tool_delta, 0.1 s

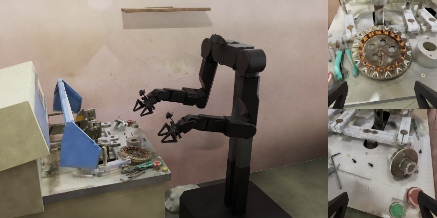R -156 724 1927, -71 54 -45, -56 -5 83, 85. L -11 730 1572, -87 45 -20, -22 1 98, 84. Camera 834, 0 34 94, 100 0 0

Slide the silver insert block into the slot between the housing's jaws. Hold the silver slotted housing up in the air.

R505520510504491493496 L499538515494495502495
